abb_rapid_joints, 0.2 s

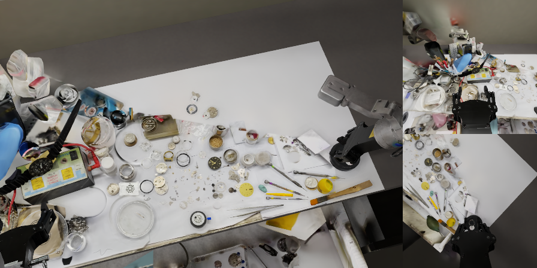R joints 70 81 -99 -117 85 45 -11, 349 -298 54, 29 18 -94, 51 -86 0, 30. L joints 10 39 -10 -124 -50 58 12, 460 311 159, 81 -10 -58, -14 -99 -2, 70. Camera 194 105 847, 36 -18 -92, -45 -90 0
T_ROB_R: MoveAbsJ [70.4,81.0,-99.3,-116.6,85.2,44.7,-10.5], vmax, fine, tool0;
T_ROB_R: g_MoveTo 30.0;
T_ROB_L: MoveAbsJ [10.4,39.2,-10.3,-124.4,-50.3,57.7,11.5], vmax, fine, tool0;
T_ROB_L: g_MoveTo 70.0;

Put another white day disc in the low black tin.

T_ROB_R: MoveAbsJ [71.9,72.0,-95.4,-115.3,106.4,44.4,-31.9], vmax, fine, tool0;
T_ROB_R: g_MoveTo 25.1;
